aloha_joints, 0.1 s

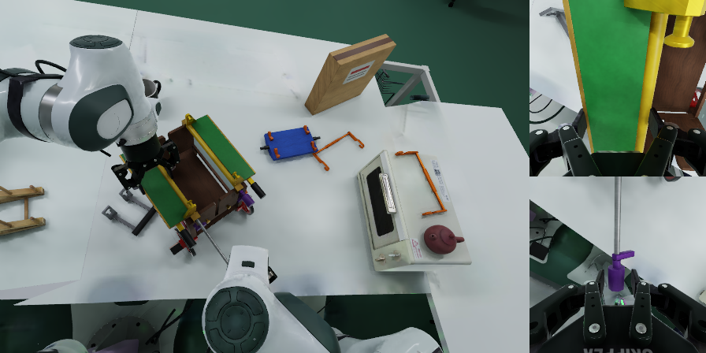R joints 27 -37 33 -141 8 104 14, 177 -78 213, 13 -17 -98, 61 -76 21, 39. L joints -25 -4 -1 -115 -13 100 -57, 425 152 224, -25 -13 -96, 62 -79 -5, 72. Camera 150 11 868, 43 -18 -89, -2 -98 19
[-0.443, -0.078, -0.014, -2.008, -0.234, 1.738, -1.002, 0.82, 0.468, -0.652, 0.574, -2.462, 0.142, 1.814, 0.244, 0.45]

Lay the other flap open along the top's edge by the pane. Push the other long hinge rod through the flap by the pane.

[-0.443, -0.078, -0.014, -2.008, -0.233, 1.738, -1.002, 0.36, 0.466, -0.662, 0.580, -2.469, 0.135, 1.820, 0.260, 0.46]
